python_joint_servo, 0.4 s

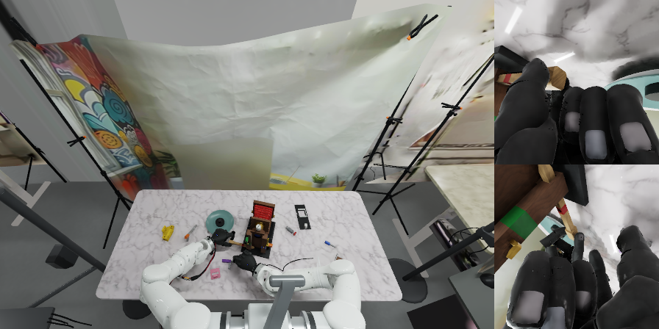R joints -40 -62 -19 -98 -72 37 6, 369 88 68, 16 41 -90, -68 -61 -40, 32, tips 15 -133 210, 29 -160 196, 12 -122 113, 25 -126 115, 25 -115 98. L joints 36 -44 13 -67 15 -16 29, 487 145 38, -20 -68 -71, 96 -27 -1, 17, tips -9 152 188, 1 166 190, -9 130 109, -4 127 98, 8 126 85. Camera -88 66 1320, 69 -1 -73, -1 -100 1
right.servo_j([-0.691, -1.082, -0.328, -1.714, -1.249, 0.654, 0.107])
right.gripper.move(0.032)
right.move_thumb(0.015, -0.133, 0.210)
right.move_index(0.029, -0.160, 0.196)
right.move_middle(0.012, -0.122, 0.113)
right.move_ring(0.025, -0.126, 0.115)
right.move_little(0.025, -0.115, 0.098)
left.servo_j([0.622, -0.768, 0.222, -1.175, 0.260, -0.279, 0.501])
left.gripper.move(0.017)
left.move_thumb(-0.009, 0.152, 0.188)
left.move_index(0.001, 0.166, 0.190)
left.move_middle(-0.009, 0.130, 0.109)
left.move_ring(-0.004, 0.127, 0.098)
left.move_little(0.008, 0.126, 0.085)

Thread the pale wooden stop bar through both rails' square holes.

right.gripper.move(0.031)
right.move_thumb(0.015, -0.132, 0.210)
right.move_index(0.028, -0.161, 0.197)
left.servo_j([0.624, -0.777, 0.220, -1.203, 0.254, -0.248, 0.493])
left.gripper.move(0.000)
